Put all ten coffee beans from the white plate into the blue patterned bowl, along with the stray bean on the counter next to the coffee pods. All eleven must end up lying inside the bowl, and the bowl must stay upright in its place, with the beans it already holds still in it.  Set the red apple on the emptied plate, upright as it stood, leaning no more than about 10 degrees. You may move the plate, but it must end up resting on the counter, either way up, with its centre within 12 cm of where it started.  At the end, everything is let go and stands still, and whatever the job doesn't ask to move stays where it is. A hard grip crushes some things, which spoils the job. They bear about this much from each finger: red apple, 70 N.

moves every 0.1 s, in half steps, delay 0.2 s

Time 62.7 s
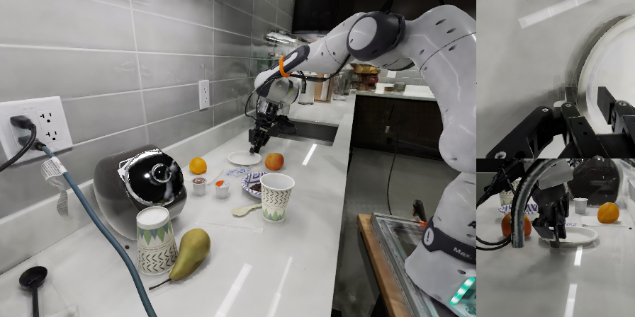C524 R520595489473593476435464433033e594487408

R568394396514500478518
R588434365524502468531
R601468351531504459522
R600490357533504459521
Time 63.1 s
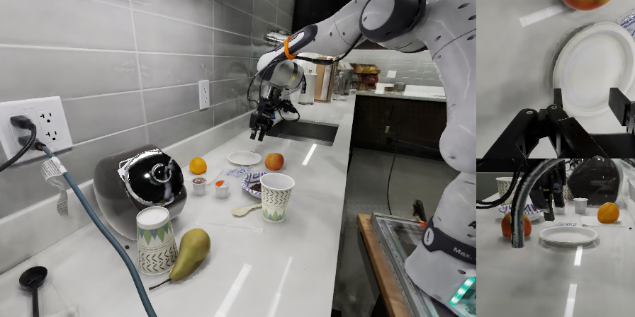C524 R524579483477595481435470430063e596475398

R593498370530504465511
R578498398525504474512
R566498424520504479505
R549496454513504486500
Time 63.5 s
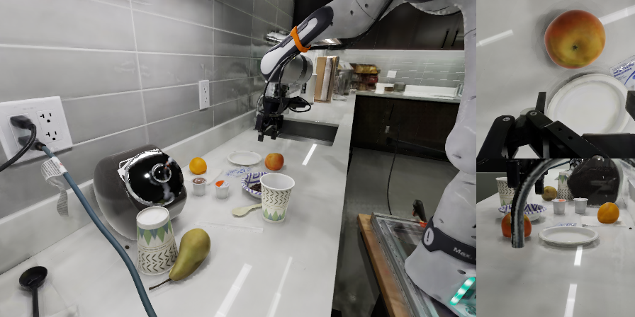C524 R533578466493600494431491428085e599461382

R533496473510502490500
R523496486507502493500
R515498493505502493500
R513498494505502493500
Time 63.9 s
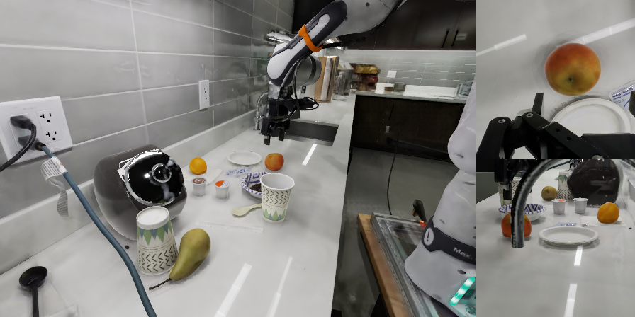C524 R538577461497600498431496428088e601457376

R511498494505502495500
R507498493505502495500
R505498493
R503498494
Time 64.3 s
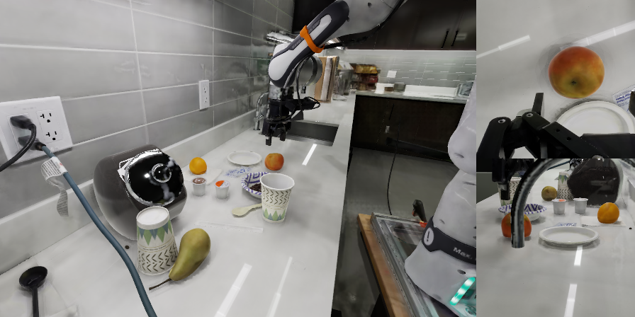C524 R539578460499600500430499428088e602457375

R500498498
hold
hold
hold
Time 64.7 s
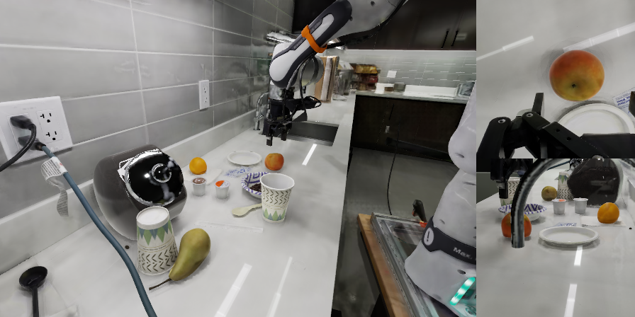C524 R539577460500600501430501429088e602457374

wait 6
R498522502
R496540501
R496562501
R496576501
R496560501
R498556502
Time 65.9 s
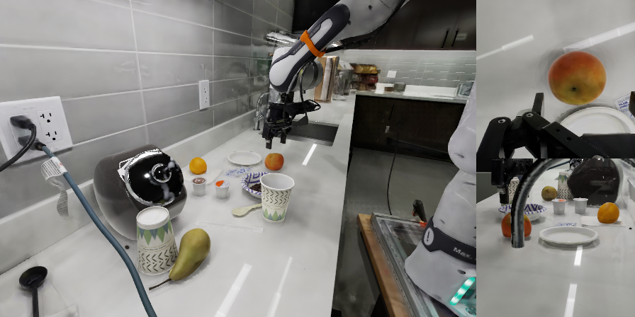C524 R539583459500600501430501429088e601458376

R497546504
R497540504
R499536504
R500532502
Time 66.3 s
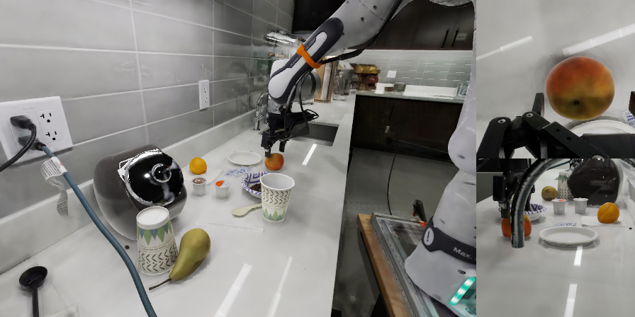C524 R539591459500600500430500428088e599460380

R502530502
R502526502
R502524502
R501524504
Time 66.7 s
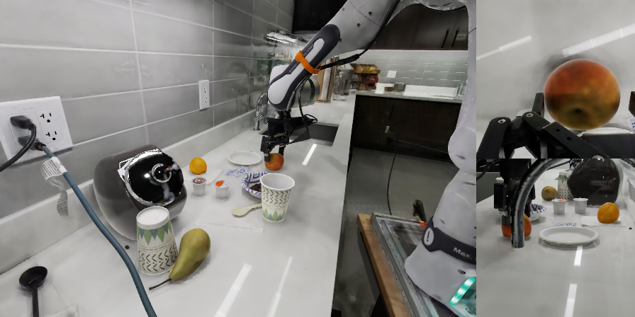C524 R538594459500600500430500428088e598461382

R503524505
R503520505
R503516505
R504510503
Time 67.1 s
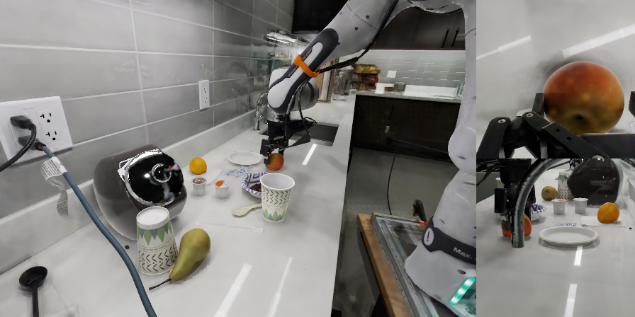C524 R538597459499600500430500428088e597462383

R504508503
R504506503
R504506503
R504506503
R502504502
hold
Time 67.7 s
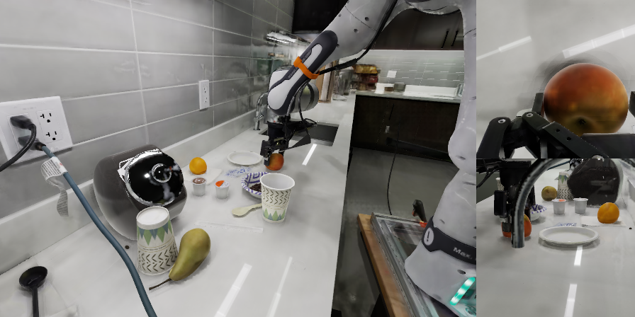C524 R539598459500600500430500429088e597463384

hold
hold
hold
hold
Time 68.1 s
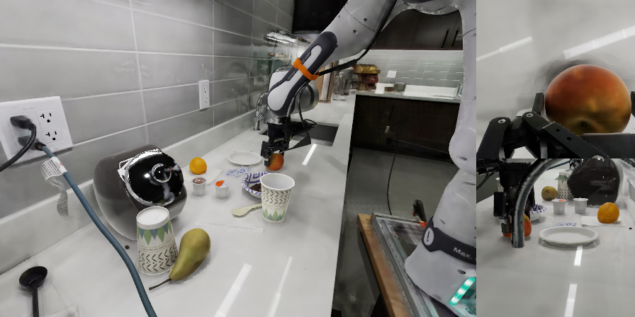C524 R539598459500600501430500428088e596463384

hold
R500498502500500502460
R500498502500500502460
R500498502500500500460
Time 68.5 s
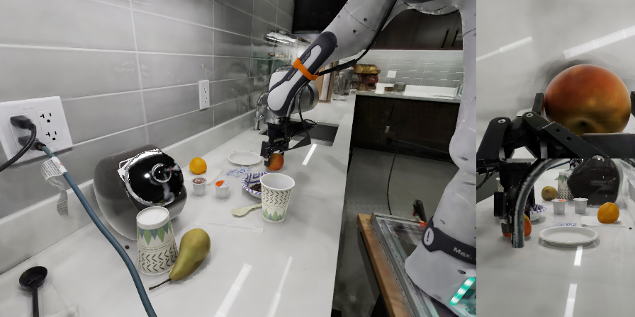C524 R539598459500600501430500429085e596463384

R500500500498500500460
R500500500498500500460
R500500500498500500460
hold
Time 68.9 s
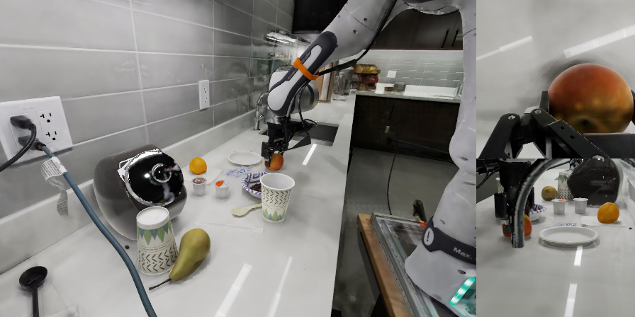C524 R539598460500600501430501429077e596463384

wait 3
R500478500
R500454500
R478440510
R456432519
R421444535
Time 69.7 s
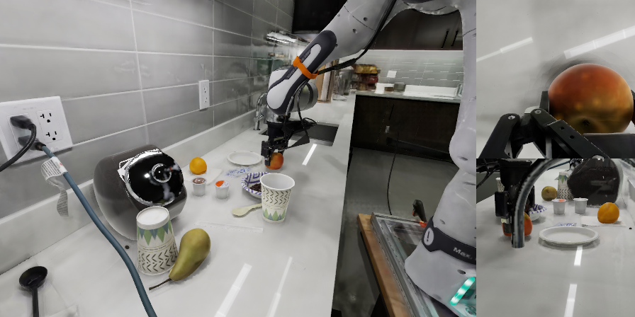C524 R538595462501600500430501429077e596463384

R391464544
R373486553
R366504560
R383516557
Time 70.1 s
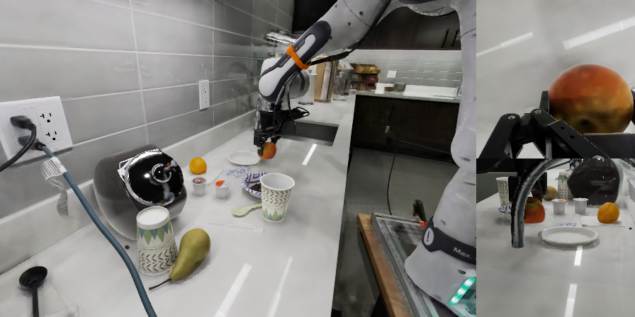C524 R527587467500600501431501428077e593466385

R402522552
R435532538
R461540526
R479538515
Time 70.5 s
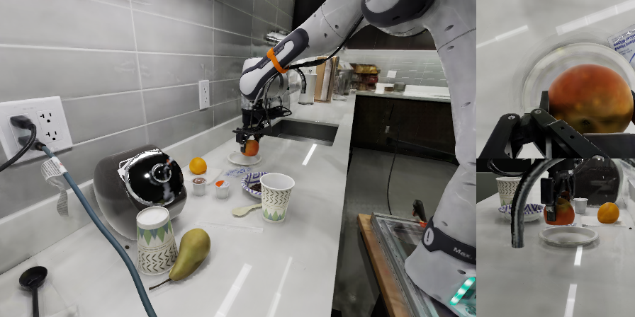C524 R512590473500600500431500428077e586474392

R488532508
R491522507
R493514505
R493506505
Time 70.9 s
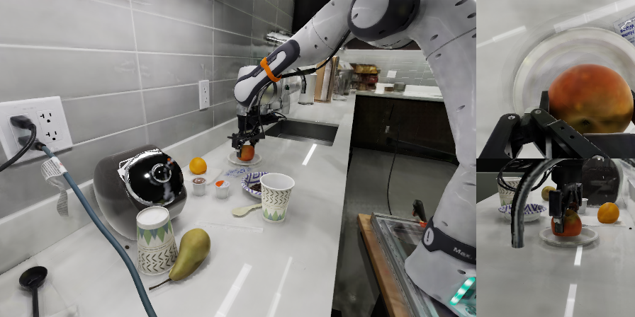C524 R510597475500600498430499428077e583479395

R493500505
R493498507
R493498505
R493498505
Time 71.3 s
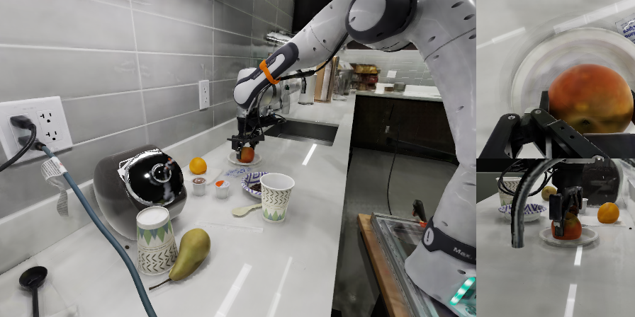C524 R510598475500600498430499428077e582480396

R497500504
hold
hold
hold
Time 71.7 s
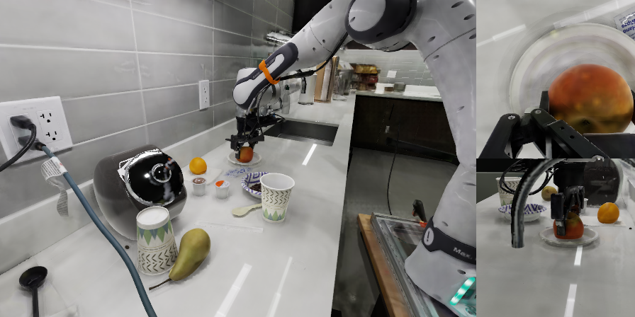C524 R509597475500600500430500429077e582480396

hold
hold
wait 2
R500500498500500500514
R500500498500500500511
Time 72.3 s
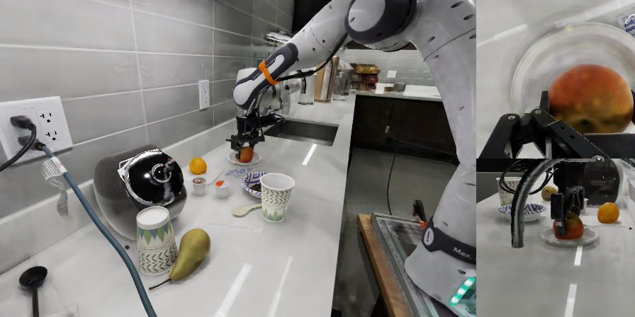C524 R510598476500600500430500429077e582480396

R500500498500500500511
R500500498500500500505
hold
hold
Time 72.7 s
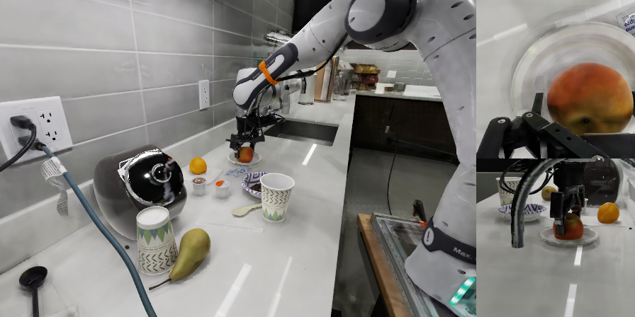C524 R509598476500600500430500429088e582480395

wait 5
R500480498
R500458498
R503428496
R503402494
R505388493
R504384490
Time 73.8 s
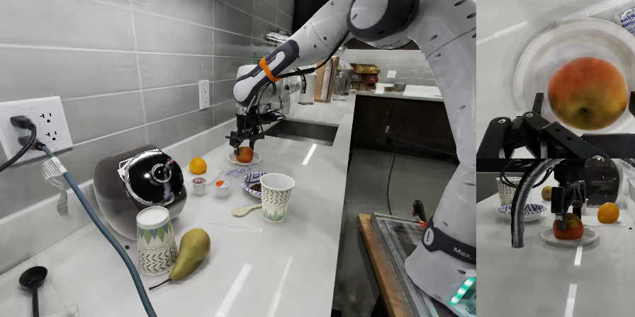C524 R509591476499600502430501429088e583477394

R504404490
R502428490
R502458490
R499480492494500501500
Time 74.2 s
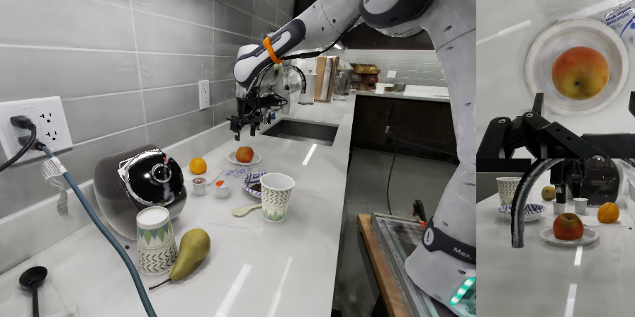C524 R510576476500600503430502429088e585473390

R497492491494500501500
R497496491494500501500
R497496491494500501500
R497496491494500501500
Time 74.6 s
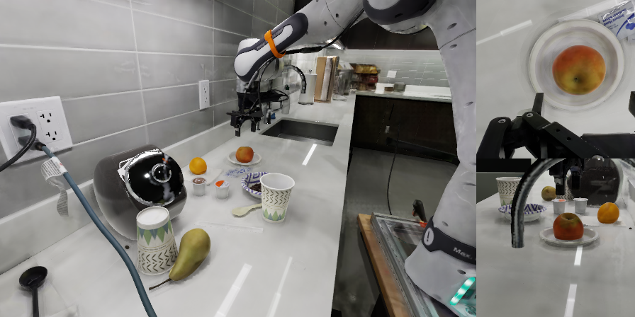C524 R510574476500600503430502429088e586471389

R497496493
R495496495
R494496499
R496498499
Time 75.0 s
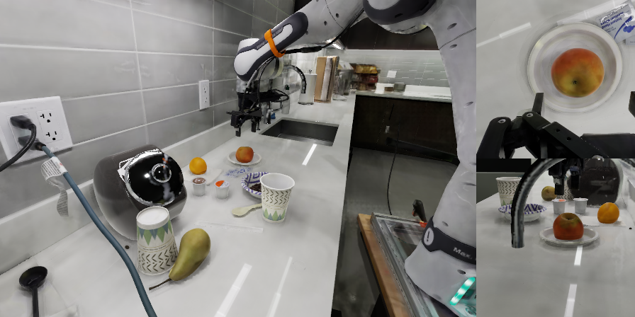C524 R510574475500600501429501429088e586471389

hold
hold
hold
R500504502
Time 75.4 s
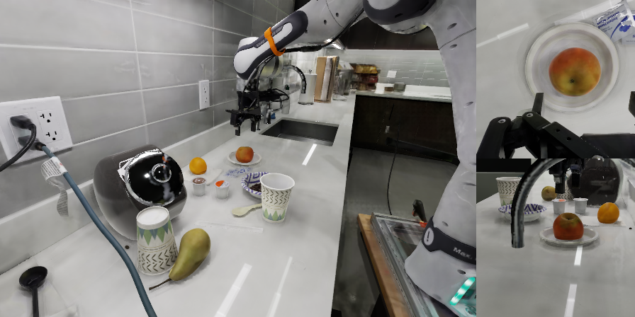C524 R510573475500600500429500429088e586471389

R500504502
hold
hold
hold
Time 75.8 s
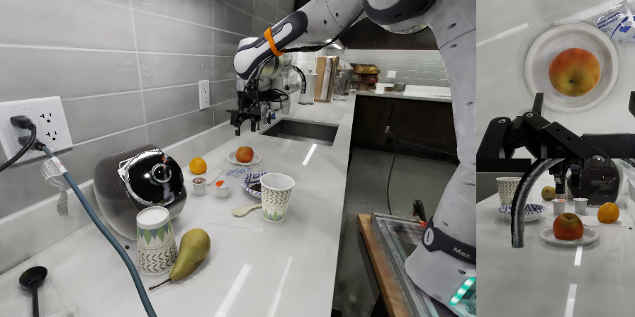C524 R510574475500600500430500429088e586472389

hold
hold
hold
hold
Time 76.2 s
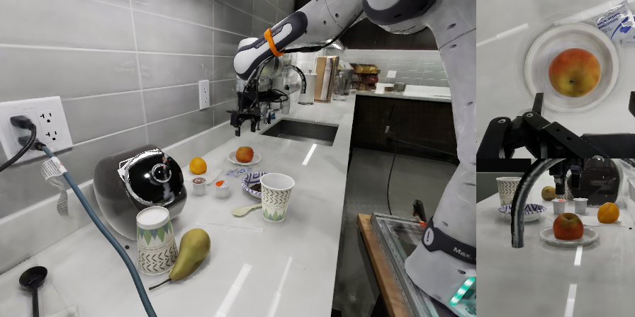C524 R509574475500600500430500429088e586472389

hold
hold
hold
hold
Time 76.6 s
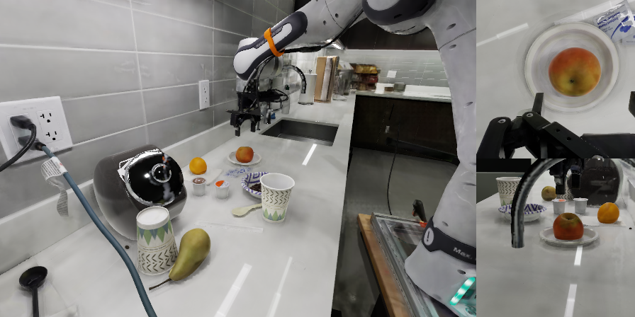C524 R509574475500600500430500429088e586472389

hold
hold
hold
hold
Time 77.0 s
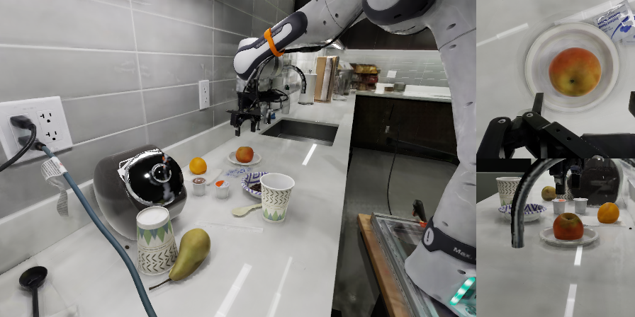C524 R510574475500600500430500429088e586472389

hold
hold
hold
hold
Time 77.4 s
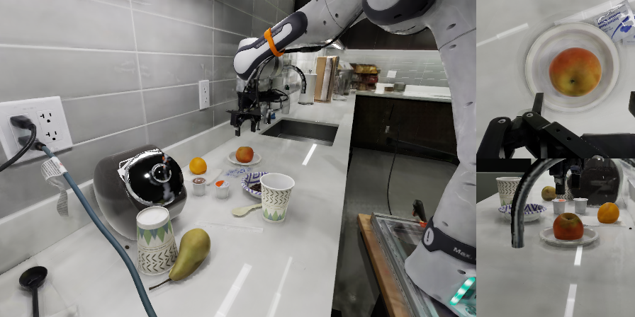C524 R510574475500600500430500429088e586472389

done
